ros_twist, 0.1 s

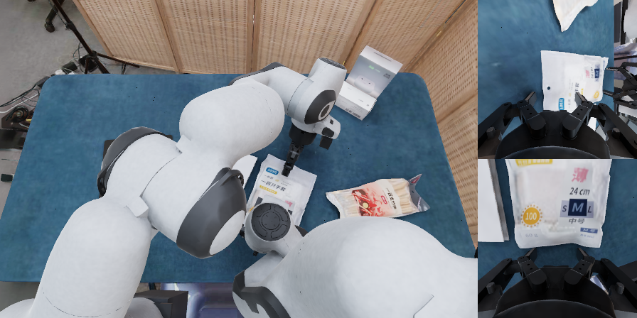R 227 -67 17, 0 -1 -100, -38 -92 1, 85. L 456 -157 33, -46 19 -87, -80 33 50, 85. Camera 146 -12 837, 38 1 -93, 3 -100 0

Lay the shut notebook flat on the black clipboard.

right_twist: {linear: {x: 0.021, y: 0.073, z: 0.084}, angular: {x: -0.06, y: -0.16, z: 0.02}}
right_gripper: {position: 0.085}
left_twist: {linear: {x: 0.021, y: 0.064, z: 0.056}, angular: {x: 0.00, y: 0.00, z: 0.00}}
left_gripper: {position: 0.085}
